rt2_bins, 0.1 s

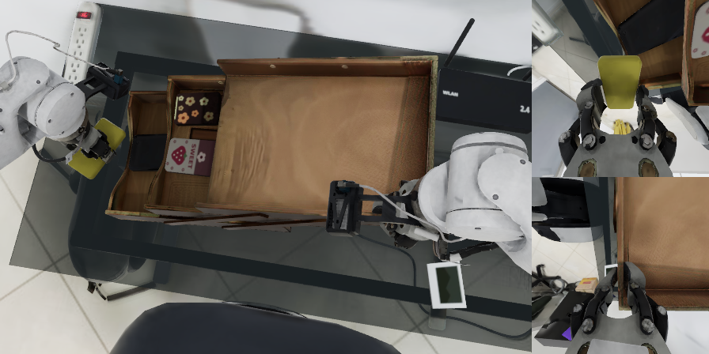R 340 -166 307, -1 21 -98, 100 4 0, 9. L 419 346 152, 1 0 -100, -41 -91 0, 55. Camera 191 -9 1068, 24 4 -97, 16 -99 0

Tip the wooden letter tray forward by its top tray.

0 129 122 117 134 128 129 255 128 128 128 128 128 128 224
